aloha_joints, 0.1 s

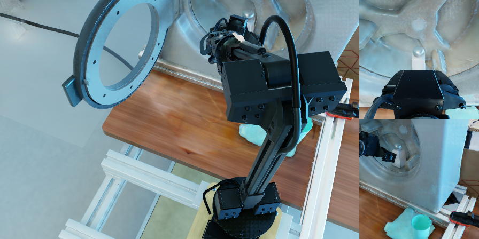R joints 30 -3 44 -92 24 113, 321 118 175, 81 1 -58, 0 -100 -1, 49. Camera -208 26 709, 48 20 -85, 39 -92 1
[0.532, -0.058, 0.765, -1.601, 0.414, 1.967, 0.98]

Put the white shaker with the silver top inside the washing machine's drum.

[0.654, -0.216, 0.888, -1.455, 0.512, 1.877, 1.00]
